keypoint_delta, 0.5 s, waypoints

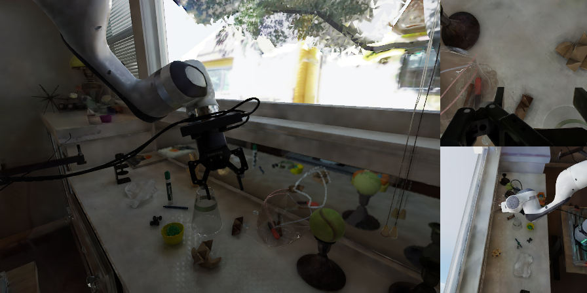R 8 263 476, 25 89 -37, -97 21 -15, 78. Camera 396, -1 28 96, 100 2 0

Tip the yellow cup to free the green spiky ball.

R304575507563445539627409407
